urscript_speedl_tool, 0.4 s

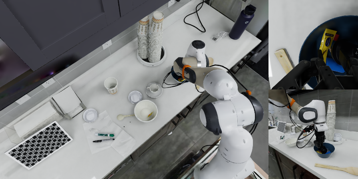R 299 1165 670, -1 100 2, -66 -2 75, 34. Camera 1241, -4 90 44, 100 5 0

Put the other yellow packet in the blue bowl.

speedl(in_tool([0.121, -0.008, -0.039, 0.01, -0.01, -0.08]), a=5)
rq_move(179)
